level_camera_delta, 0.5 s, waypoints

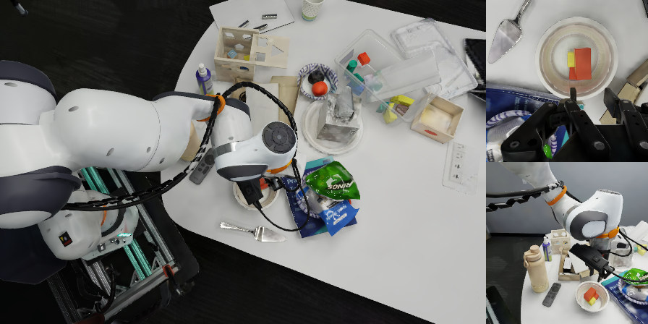R 67 923 226, -2 100 2, -47 -3 88, 41. Camera 1076, 0 96 28, 100 0 0

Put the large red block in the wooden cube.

R459546488509499459501
